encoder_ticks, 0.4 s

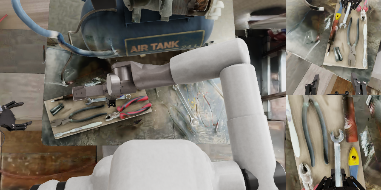R joints 85 1 -116 -89 82 47 2, 296 132 41, 0 28 -96, 100 1 0, 12. L joints -86 110 115 -94 -41 -16 -65, 256 423 124, 26 -66 -71, -93 -37 1, 70. Camera 104 15 1100, 18 -2 -98, -10 -99 0
3016,2063,723,1030,2980,2587,2067,12,1065,3299,3356,973,1577,1864,1312,70

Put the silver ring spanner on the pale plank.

2990,2065,729,1041,2949,2591,2071,0,1065,3299,3356,973,1577,1864,1312,70
